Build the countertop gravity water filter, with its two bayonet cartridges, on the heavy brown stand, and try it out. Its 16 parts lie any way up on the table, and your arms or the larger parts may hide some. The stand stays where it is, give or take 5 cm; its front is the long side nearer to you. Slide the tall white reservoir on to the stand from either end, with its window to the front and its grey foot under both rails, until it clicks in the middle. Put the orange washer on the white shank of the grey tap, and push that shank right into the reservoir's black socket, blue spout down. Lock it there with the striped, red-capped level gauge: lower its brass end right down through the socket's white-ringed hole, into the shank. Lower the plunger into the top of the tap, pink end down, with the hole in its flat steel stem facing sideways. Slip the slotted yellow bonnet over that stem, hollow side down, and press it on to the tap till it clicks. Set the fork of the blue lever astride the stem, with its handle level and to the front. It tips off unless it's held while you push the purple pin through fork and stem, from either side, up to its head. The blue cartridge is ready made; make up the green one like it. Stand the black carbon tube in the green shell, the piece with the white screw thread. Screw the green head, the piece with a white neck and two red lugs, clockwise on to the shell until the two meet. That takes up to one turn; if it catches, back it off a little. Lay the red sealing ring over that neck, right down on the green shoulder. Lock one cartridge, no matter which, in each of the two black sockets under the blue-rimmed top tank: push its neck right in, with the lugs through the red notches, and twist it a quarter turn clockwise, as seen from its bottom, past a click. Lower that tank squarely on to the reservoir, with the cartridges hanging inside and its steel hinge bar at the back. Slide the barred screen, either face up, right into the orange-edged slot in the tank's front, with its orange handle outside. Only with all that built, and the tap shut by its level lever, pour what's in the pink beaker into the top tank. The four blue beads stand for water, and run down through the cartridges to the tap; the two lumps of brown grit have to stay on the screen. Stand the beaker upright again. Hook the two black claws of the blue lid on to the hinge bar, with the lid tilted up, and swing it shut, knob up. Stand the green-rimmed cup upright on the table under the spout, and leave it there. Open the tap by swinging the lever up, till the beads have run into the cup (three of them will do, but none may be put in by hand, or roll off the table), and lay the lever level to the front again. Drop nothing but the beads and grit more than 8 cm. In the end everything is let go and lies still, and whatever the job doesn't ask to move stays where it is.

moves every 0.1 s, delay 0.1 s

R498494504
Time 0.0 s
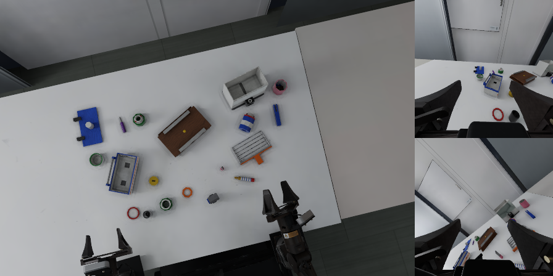C581 R554807262470490595564571528100 L416820225477513596597495524100

R497488507499500500500
R494477515498500499500
R491468520498500499500
R489466525498500499500
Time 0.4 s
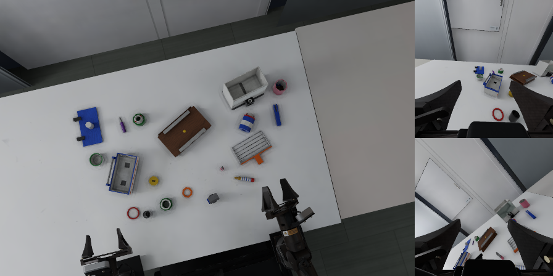C581 R553804264470493595565572526100 L416820225477513596597495524100

R488468528497500499500
R487472531497500498500
R486475532497500498500
R490485525496500495500
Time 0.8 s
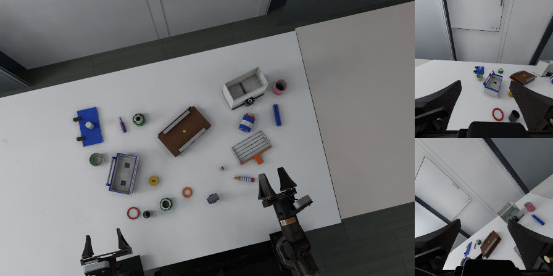C581 R549794274470497595565572523100 L416820225477513596597495524100

R493494517496500492500
R493503518492499486500
R491509523489498481500
R490512529487497479460
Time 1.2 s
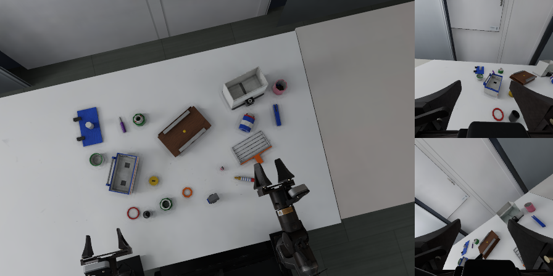C581 R546793280469506595571568519100 L416820225477513596597495524100

R489514532486496478460
R488515535486495479460
R488516536486493479460
R487517537486492480473
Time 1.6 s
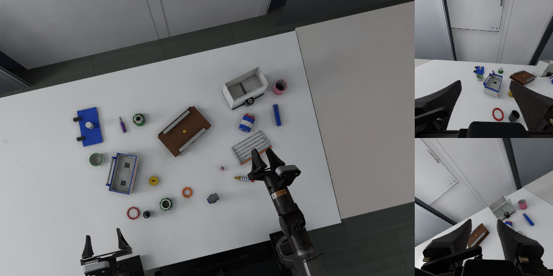C581 R541798291469529590584553512045 L416820225477513596597495524100

R486518537486492482490
R491511525491494488500
R492511526492494488500
R491513530491492486500
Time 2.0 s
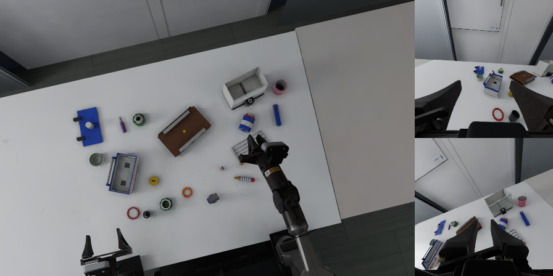C581 R537805301468548581591540512027 L416820225477513596597495524100

R492511527492493488500
R492513528492493487500
R491514531492492486500
R492513528493492487500
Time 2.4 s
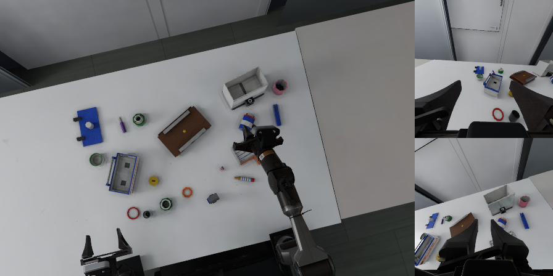C581 R533809311469561573594530515027 L416820225477513596597495524100

R491515529493491487500
R490516531493490487500
R491515530493491488500
R490517530493490488500
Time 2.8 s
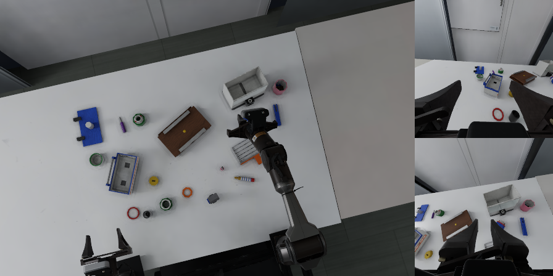C581 R530815321470571564595520522027 L416820225477513596597495524100

R489519531493489487500
R489519530494489488500
R489520527495489488500
R490519524496490489500
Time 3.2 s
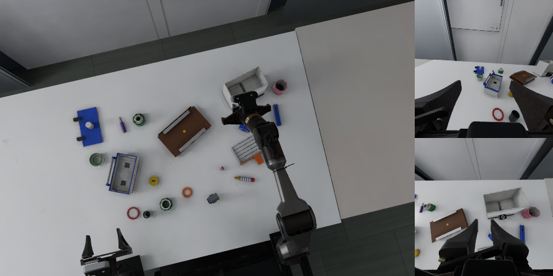C581 R526822332473579555594511531027 L416820225477513596597495524100

R491516520496491491500
R493513516497492492500
R494511512498494494500
R496509508499496496500
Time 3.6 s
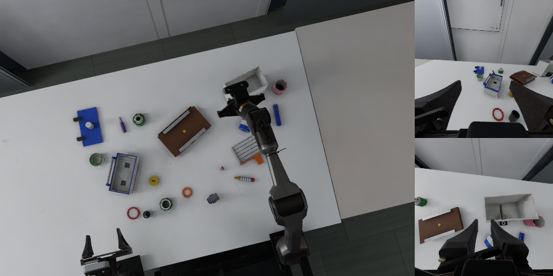C581 R523829338475584548592505539027 L416820225477513596597495524100

R497508506500497497500
R498506506500497497500
R497505506500497497500
R497504505500497497500
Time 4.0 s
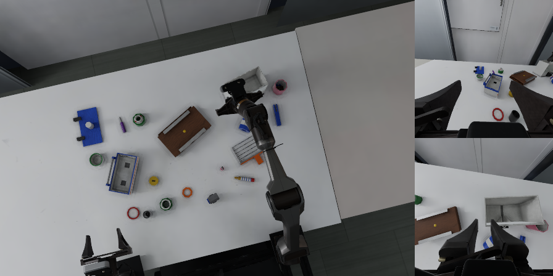C581 R522832340476585546591503541027 L416820225477513596597495524100

R497504504500497498500
R498503504500498498500
R499501502
R499499501
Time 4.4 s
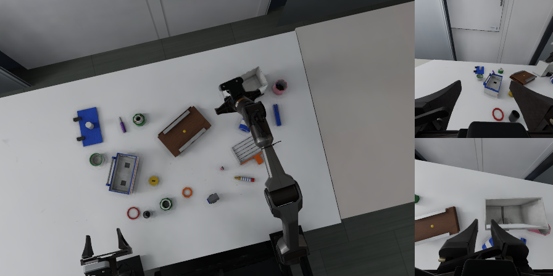C581 R522835342477586545590502543027 L416820225477513596597495524100

R499497500
R499497501
R499497501
R500497500
R500497500
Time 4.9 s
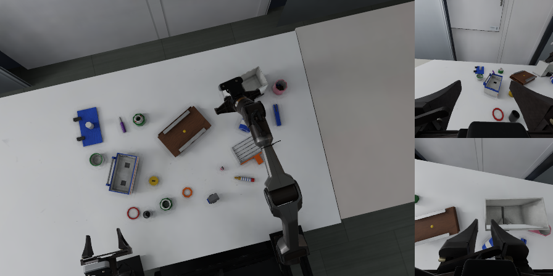C581 R521835342477586545590502543027 L416820225477513596597495524100

R500498500
R500497500
R500497500
R500497500
R500497500
R500497500
R499505505501498498500
R498512509501497497500
R497515512501497497500
R497514512502497498500
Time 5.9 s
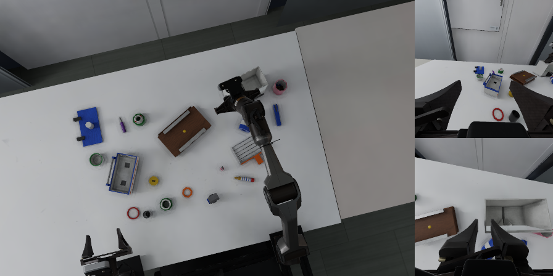C581 R521838343477587544590502544027 L416820225477513596597495524100

R496509510502498498500
R496504509503498499500
R496502508503499499500
R496502508503499500500
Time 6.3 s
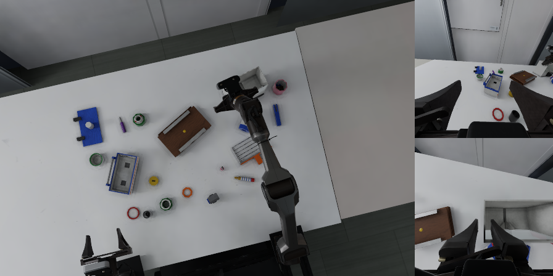C581 R521843345478588543589501545027 L416820225477513596597495524100

R496503508
R497503508
R497502506
R498500504
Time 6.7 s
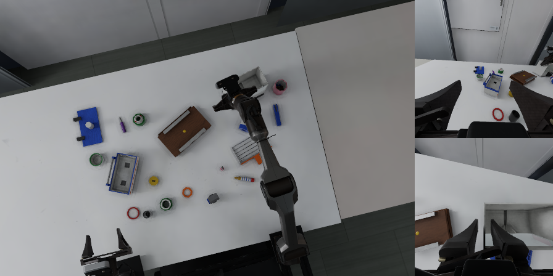C581 R520845347478587544589500545027 L416820225477513596597495524100

R498499503
R499499502
R499499502
R499498502
R499498502
R499499502
R499499502
R499498502
R499499502
R499498502
R499498502
R499499502
R499498502501499499473
R499498502501499499473
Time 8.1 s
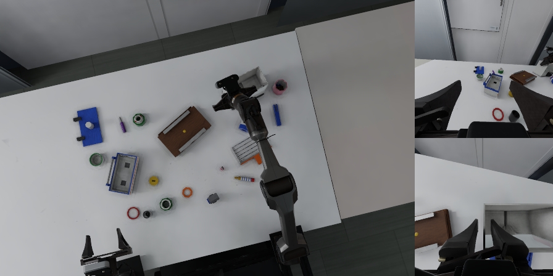C581 R520845347478587544589500545020 L416820225477513596597495524100

R498498502501499499488
R499498502
R499498501
R499498501
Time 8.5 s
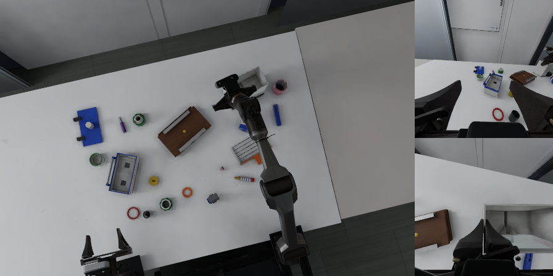C581 R520845347478587544589500545003 L416820225477513596597495524100

R499498501
R499498501
R499498501
R499498501
R499498501
R500498501
hold
R500498501
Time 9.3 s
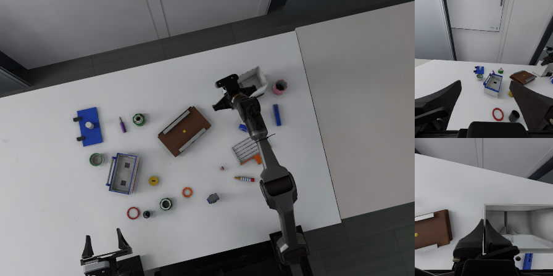C581 R520845347478587544589500545003 L416820225477513596597495524100

R500498501
R500498501
R500498501
R501498501
R501498501
R500492501 L498495510494500499500
R500485501 L496489519487500497500
R500471501 L495485525486500497500
R500457500502500501498 L494483527489500498500
R500448501504500501498 L495490525490500498500
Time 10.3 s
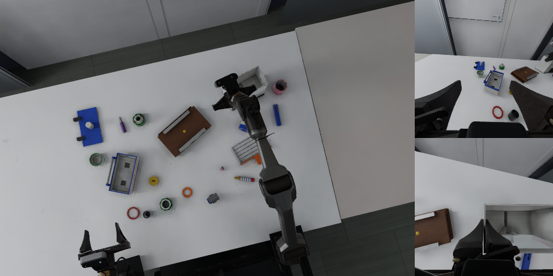C581 R519844347479589541589500545003 L415818230477527593597495525100

R493444494506500505498 L495493524492500498500
R486446486507500507498 L495494524493500498500
R481449478507499509498 L495495525493500499500
R484457484507499508498 L496495518496500499500
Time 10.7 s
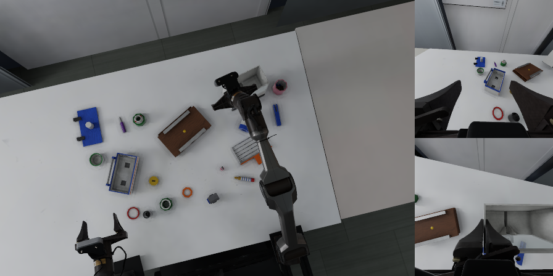C581 R518834344477588541589502545003 L413818238477539589596496526100

R479462482507499508498 L500494513499502501500
R476465477506498509498 L504494510502504503500
R474466472505498510498 L506494510504505504500
R479468479505498509498 L505493509504504503500
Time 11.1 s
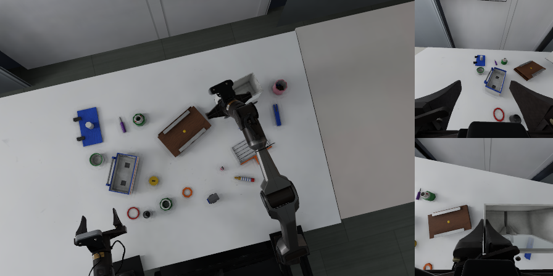C581 R512829335472587540588507547003 L413818241478542588597499525100

R478469479505498509498 L511496513503507504500
R476470476505498509498 L517499517502511505500
R474471471505498509498 L522500521503513506500
R480472479505499508498 L517499517503511505500
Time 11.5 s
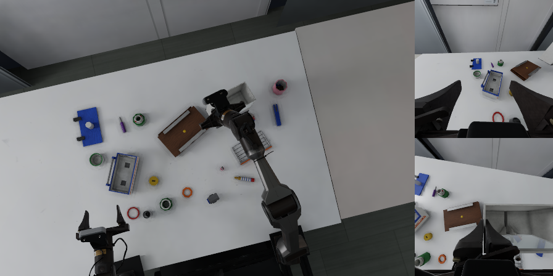C581 R505826325466586537586513549003 L416817245484539591599502517100

R477473478505498509498 L518499518502512504494
R475474475505498510498 L522500520501513504494
R474475471505498511498 L526500524501515503500
R479475479505499510498 L520496520502513502500
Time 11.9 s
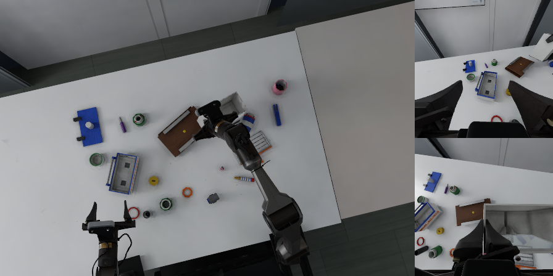C581 R498825316461585535584518551003 L422819250493539592600508505095

R477475477504499511498 L523493522503514501500
R475476474504500512498 L527494525503515500500
R473477471503500513498 L531495528502517500500
R479477481504500511498 L523494521503512500500
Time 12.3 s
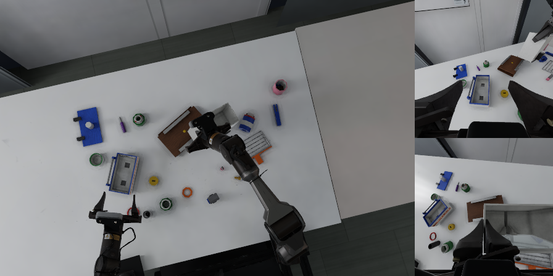C581 R492824306455583533582524552003 L430820257505539592599512489095

R487477492504501509498 L525495523502512499500
R494477501505501507498 L530496526502515499500
R498477506506502506498 L532496528503516499500
R499478506506502506498 L536497529503518499500
